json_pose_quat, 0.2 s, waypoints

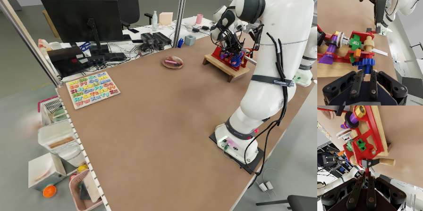R 284 -157 237, -35 74 -57, -47 -66 -58, 12. L 337 15 212, -54 -46 -70, -82 8 57, 20. Camera 4 1086 669, 47 -45 -76, -62 -78 7
{"right": {"position": [0.284, -0.157, 0.237], "rotation": [0.380, -0.873, 0.153, 0.266], "gripper": 0.012}, "left": {"position": [0.337, 0.015, 0.212], "rotation": [0.381, 0.675, -0.630, -0.046], "gripper": 0.020}}

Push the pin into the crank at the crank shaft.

{"right": {"position": [0.285, -0.156, 0.237], "rotation": [0.377, -0.876, 0.156, 0.257], "gripper": 0.025}, "left": {"position": [0.336, 0.012, 0.212], "rotation": [0.385, 0.677, -0.626, -0.046], "gripper": 0.000}}
